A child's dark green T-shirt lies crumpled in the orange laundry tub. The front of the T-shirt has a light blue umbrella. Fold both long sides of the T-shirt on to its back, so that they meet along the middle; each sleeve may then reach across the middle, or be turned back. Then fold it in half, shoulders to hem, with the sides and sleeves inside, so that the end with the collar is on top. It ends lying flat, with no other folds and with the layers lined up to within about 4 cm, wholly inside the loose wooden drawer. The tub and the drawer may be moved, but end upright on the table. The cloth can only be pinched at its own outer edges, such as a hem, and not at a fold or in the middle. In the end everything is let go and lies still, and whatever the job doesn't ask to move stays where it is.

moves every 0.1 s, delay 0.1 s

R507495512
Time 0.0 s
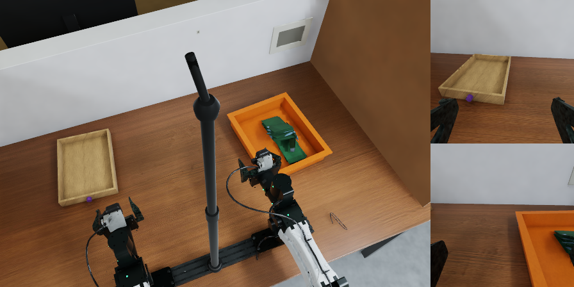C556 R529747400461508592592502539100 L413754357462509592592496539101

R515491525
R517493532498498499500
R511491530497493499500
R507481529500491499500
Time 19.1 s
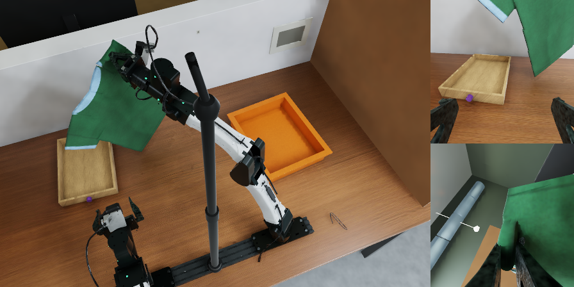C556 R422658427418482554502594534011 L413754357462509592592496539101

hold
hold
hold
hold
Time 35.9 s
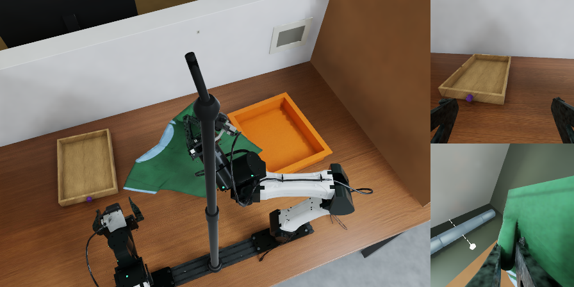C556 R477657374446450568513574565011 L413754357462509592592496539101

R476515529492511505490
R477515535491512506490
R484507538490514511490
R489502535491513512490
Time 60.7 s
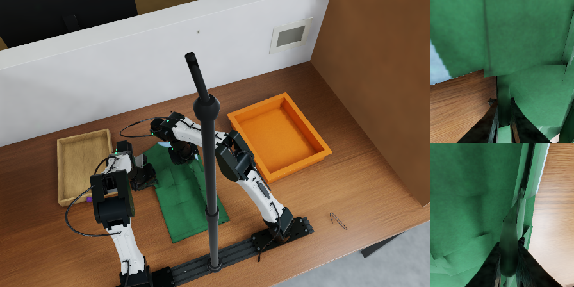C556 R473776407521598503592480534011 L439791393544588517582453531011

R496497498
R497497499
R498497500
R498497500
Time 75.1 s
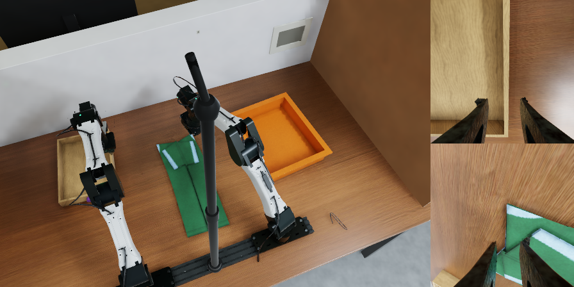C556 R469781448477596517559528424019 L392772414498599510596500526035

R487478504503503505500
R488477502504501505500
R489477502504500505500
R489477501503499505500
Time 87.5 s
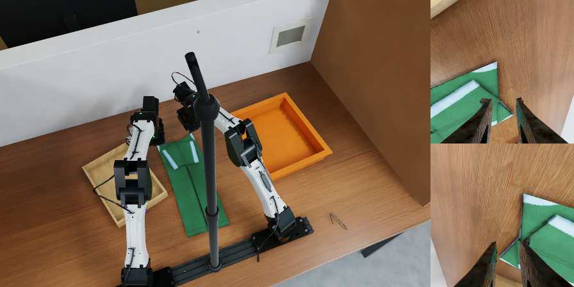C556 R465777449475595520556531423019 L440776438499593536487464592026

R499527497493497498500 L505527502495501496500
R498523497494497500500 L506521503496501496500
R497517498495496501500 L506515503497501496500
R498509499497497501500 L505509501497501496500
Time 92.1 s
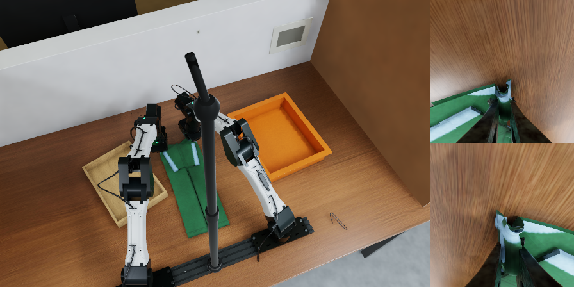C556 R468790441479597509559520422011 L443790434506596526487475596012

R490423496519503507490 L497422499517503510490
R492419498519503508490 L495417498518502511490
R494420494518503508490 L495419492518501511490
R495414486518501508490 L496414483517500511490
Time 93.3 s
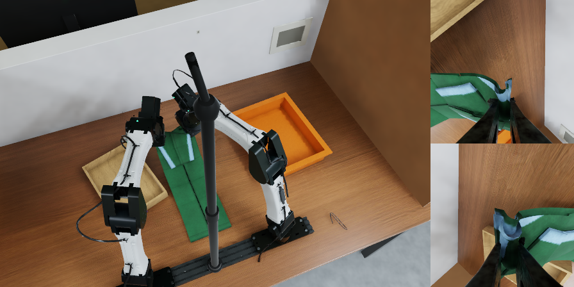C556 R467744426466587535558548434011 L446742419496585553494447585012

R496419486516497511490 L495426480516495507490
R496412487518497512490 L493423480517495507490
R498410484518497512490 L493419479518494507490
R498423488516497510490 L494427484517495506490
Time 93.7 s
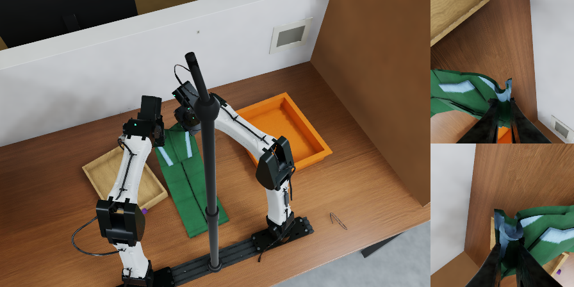C556 R466731421461583539558555440011 L447730413492581558495442581012

R499414485517497512490 L494415480521495505490
R501430490514498510490 L492431484517495505490
R499421484516496512490 L492424478519495506490
R499412479519495514490 L491415473521494507490
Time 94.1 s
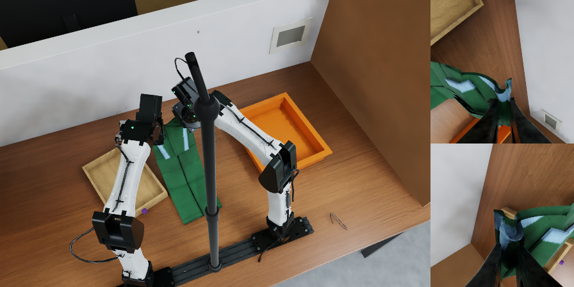C556 R465719418456579544557562446011 L448717409489576564496435576012

R499420481517496513490 L491424476520495506490
R500414478519495515490 L488416472523494507490
R500411475521494516490 L487414467524493509490
R501425479518495514490 L488428472521494508490
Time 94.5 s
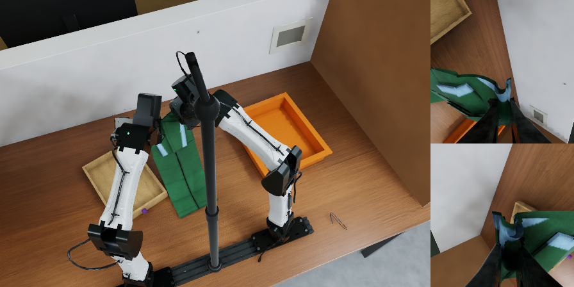C556 R463705413449571549555571456011 L447703404484568572497427568012

R500418475519495516490 L486422467523494509490
R498412472521494517490 L485416463524494510490
R500423476518495515490 L486427469521495509490
R500422473518494516490 L483425463523495509490
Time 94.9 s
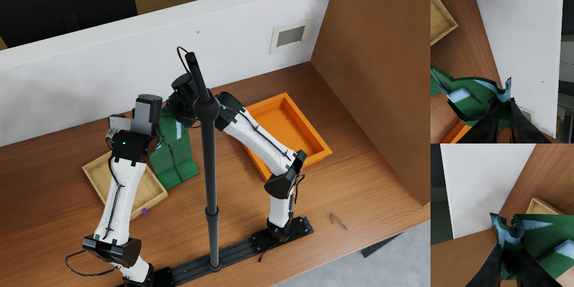C556 R461691408441559555551580469011 L446689398477556580501418557012

R497420468519492517490 L482424458523495509490
R498431473516494515490 L483435464520495508490
R493436469515494515490 L476438459520495507490
R486439464515494514490 L470442455519495507490
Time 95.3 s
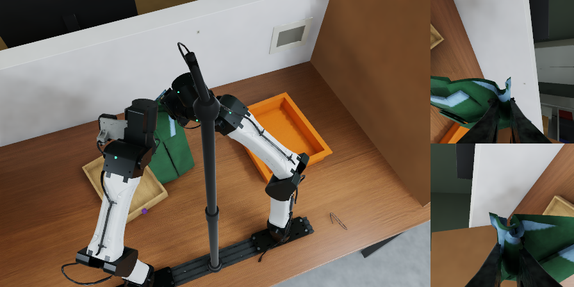C556 R457678402433546558545587482011 L443676391471542586506411546012

R478446460513494513490 L463451451516495506490
R473458463510495511490 L459461451513495505490
R473471470507497508490 L461472458510496505490
R485476482506499507490 L475479471508498504490
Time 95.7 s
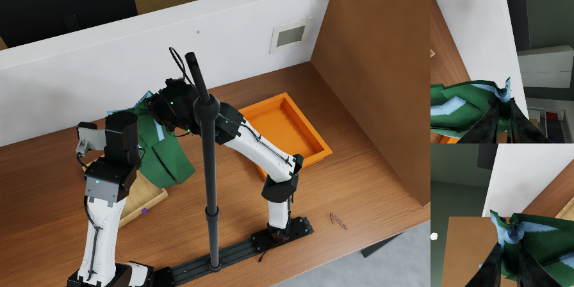C556 R447669391426535557539592494011 L433666380465530589508407535012

R491475484505500508490 L481482475507500504490
R493473484505499508490 L483482475507500503490
R492473484505499508490 L480483473507499503490
R495472487505500509490 L482481472508499503490
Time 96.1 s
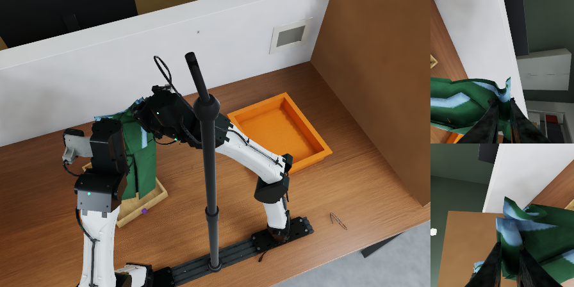C556 R440670386424534556540592497011 L427666377464528589509406534012

R499470489505501509490 L485481474507499503490
R502469490505501509490 L489481476507500503490
R503470491504501508490 L490482478506499504490
R503471492504501508490 L490482478506499504490
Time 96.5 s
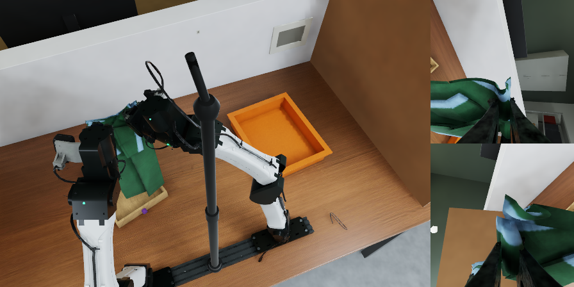C556 R436670384424532556538592499011 L422666374464527589509406532012

R503471492504501508490 L490481478507498504490
R504473491504500508490 L490481477507498504490
R506473493504500508490 L492481479507498504490
R509474495503501507490 L494481480507498503490
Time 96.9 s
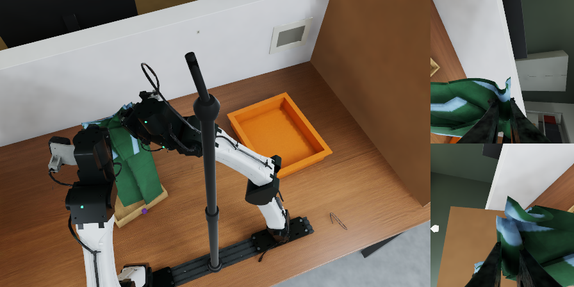C556 R433669382423531556537593500011 L420666372463527589510406532012

R510476496503501506490 L496482482506499503490
R510476496503501506490 L496482483506498503490
R510474495503501507490 L497482482506498504490
R510474495503501507490 L496481482506497504490
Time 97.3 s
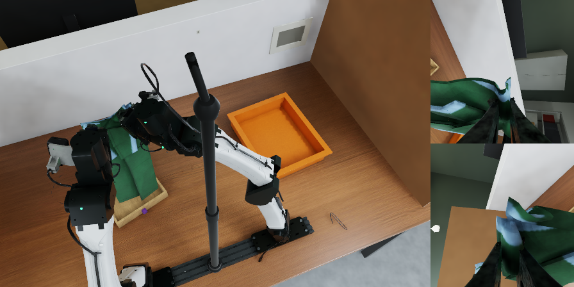C556 R433669382423530556537593501011 L420666372464526590510406531012

R509477496502501506490 L496483484506497503490
R508482499501500505490 L497487489504498502490
R505491500 L496492494502498502490
L496495497
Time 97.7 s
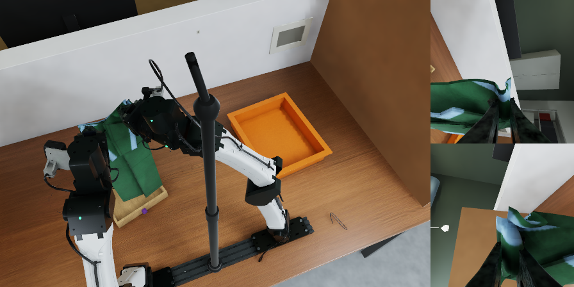C556 R435663381422525557532595502011 L420662368464521591512405527012

L497496498
L498497499
hold
hold
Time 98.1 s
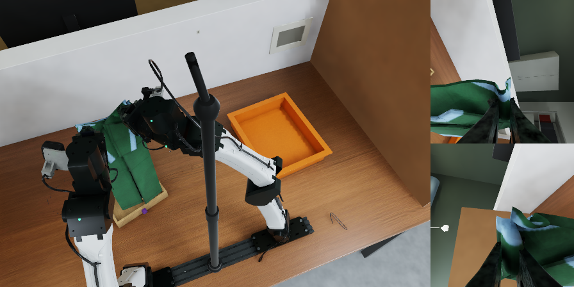C556 R435663381422525557532595502011 L419661367462520590513404527012

R502499500
R502497500
R503496500
R503496500
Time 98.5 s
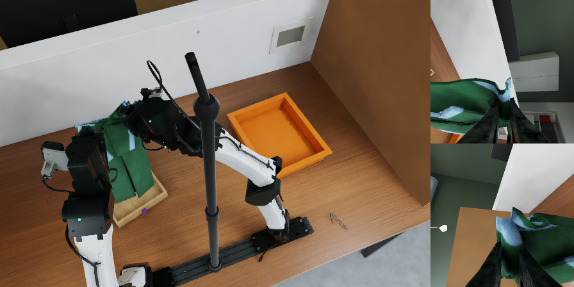C556 R434664381422526557533595502011 L419661367462520590513404527012

R503496500
R502496500
R501498500
hold
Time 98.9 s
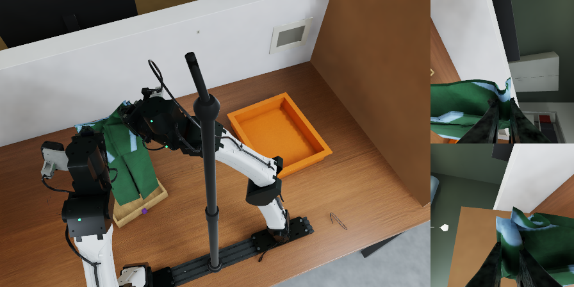C556 R435663381421525556532595502011 L419661367462520590513404527012

hold
hold
hold
hold
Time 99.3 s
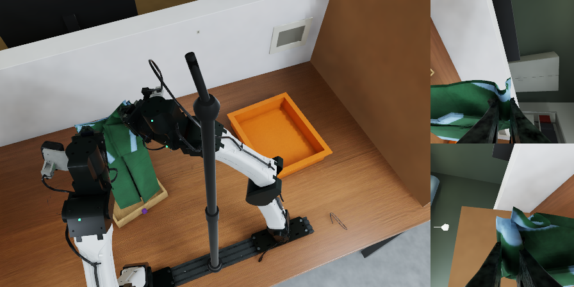C556 R435663380421525556531595502011 L419661367462520590513404527012

hold
hold
hold
hold
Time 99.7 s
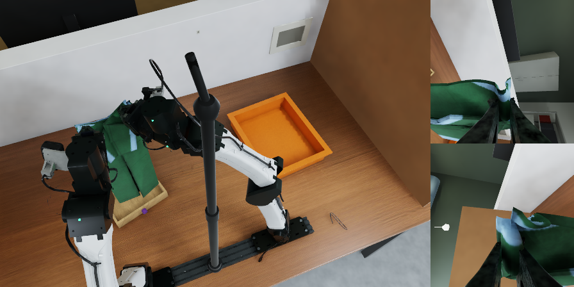C556 R435662380421525556531595502011 L419661367462520590513404527012

hold
hold
hold
hold
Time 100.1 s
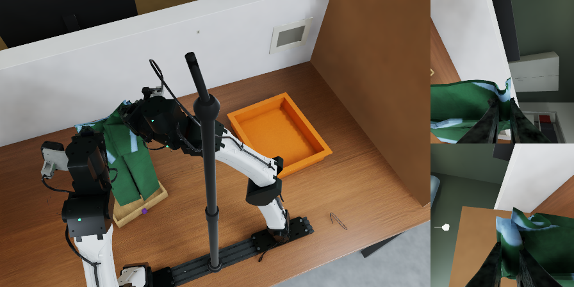C556 R435662380421525556531595502011 L419661367462520590513404527012

hold
hold
hold
hold
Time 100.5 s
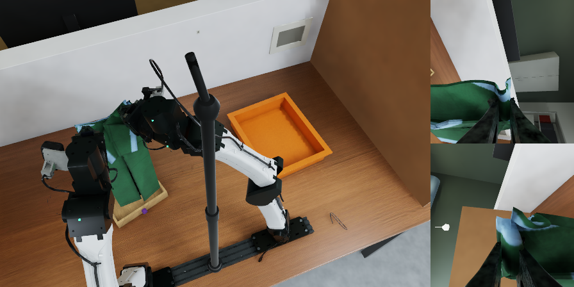C556 R435662380421525556531595502011 L419661367462520590513404527012

hold
hold
hold
hold
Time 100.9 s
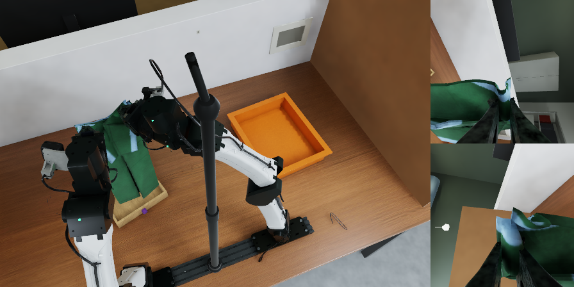C556 R435662380421525556531595502011 L419661367462520590513404527012

hold
hold
hold
hold
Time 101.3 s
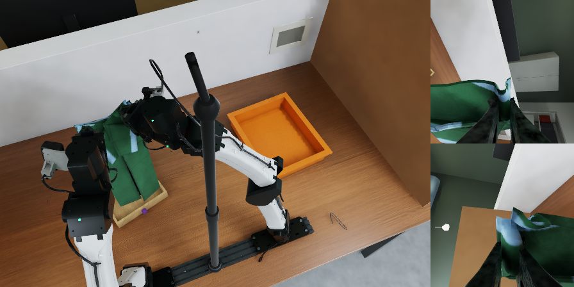C556 R435662380421525556531595502011 L419661367462520590513404527012

hold
hold
hold
hold
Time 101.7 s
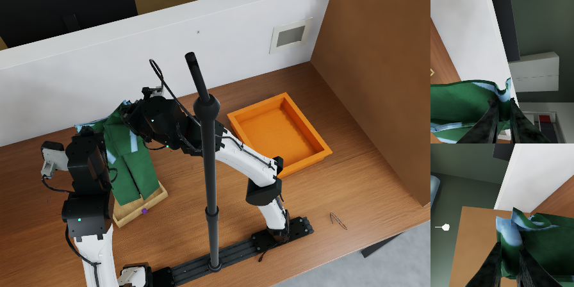C556 R435662380421525556531595502011 L419661367462520590513404527012

hold
hold
hold
hold
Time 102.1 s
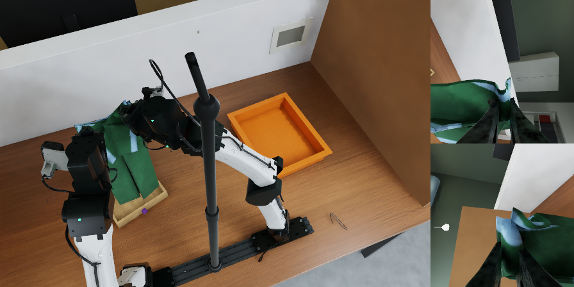C556 R435663380421525556531595502011 L419661367462520590513404527012

hold
hold
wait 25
R492506502500498499490 L494506501500497499490
R484512505499494499490 L487512502499494499490
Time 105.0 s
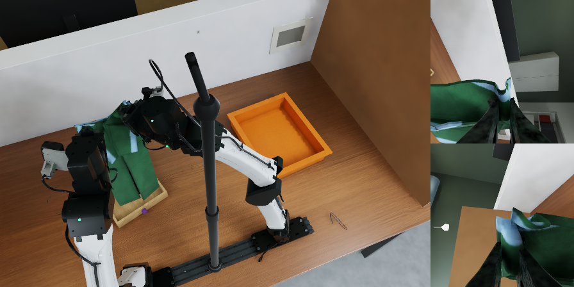C556 R435663381421525556532595502011 L419661367462520590513404526012

R481524505499493499490 L487527503497493498490
R483537504499494497490 L489537502497494499490
R493546498499495495490 L493544500497496499490
R503540497500496498490 L497546497
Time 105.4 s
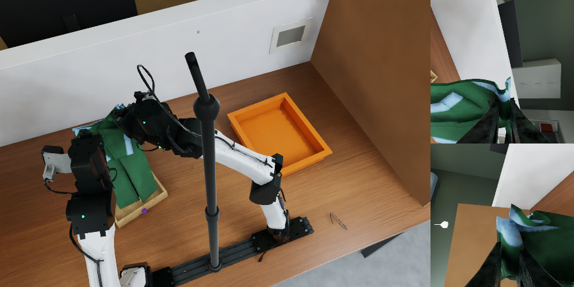C556 R428672383419526553532595502011 L415668369456521587510404528012

R509522498 L500532496
R510524499 L501534497
R509528499 L501539500
R508524498 L501535500
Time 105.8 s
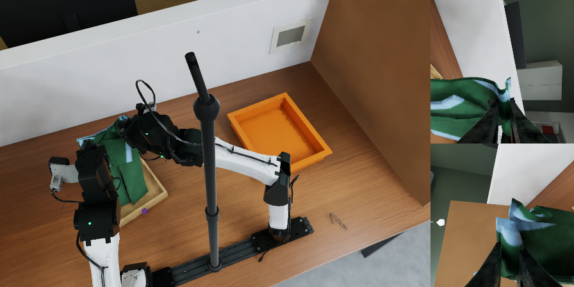C556 R428683382418526551531595502011 L414678368455520587510404527012

R507513498 L501523500497500499490
R507499499 L501510500
R501503508501500500490 L493516512497502499490
R494510518500502499490 L486523522496503498490
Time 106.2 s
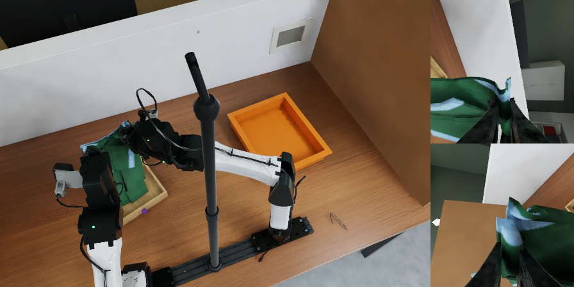C556 R428689383418528551533594502011 L414683368455520587509404527012

R490515521499502498490 L486527525495505498490
R483523524498502497490 L487536532492508497490
R479521524497502498490 L487537534492509497490
R482513521497501499490 L489532531493509497490
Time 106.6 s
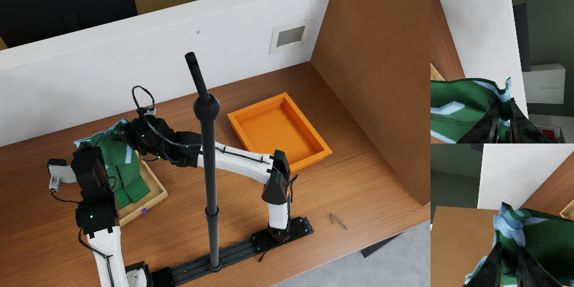C556 R425695390422532554537593499011 L407688374455522587506404528012

R483513522497501500490 L490533530493508497490
R482515523496501500490 L488535530493507497490
R483516521496501500490 L489532526494506498490
R482520522496500499490 L488536526493505498490
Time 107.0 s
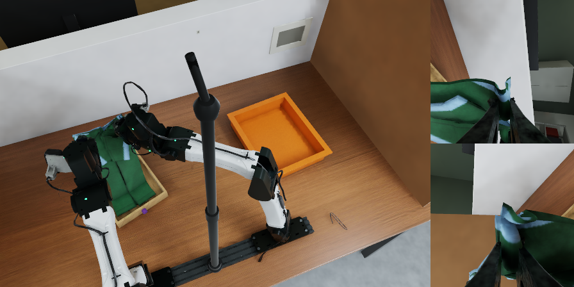C556 R419701398424535555539592495011 L401695385459527587504405532012

R481523523496499498490 L487538527493505498490
R483519521496498499490 L487536524493504497490
R482522521496498499490 L486539524492503497490
R481522521496498499490 L486538525493503497490
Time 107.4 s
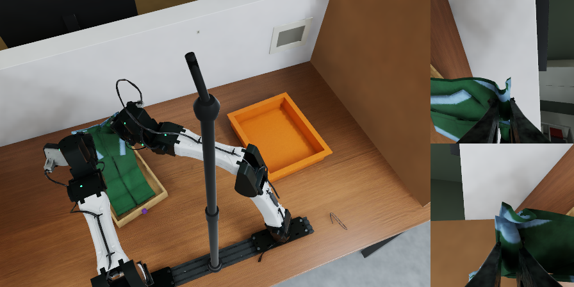C556 R413709407426539554541591491011 L395704393462532587502407535012

R482520519496498499490 L487535523494503498490
R482523521497498499490 L486536523495503498490
R481523522 L485534524496503499490
R482521520 L487535522496503499490
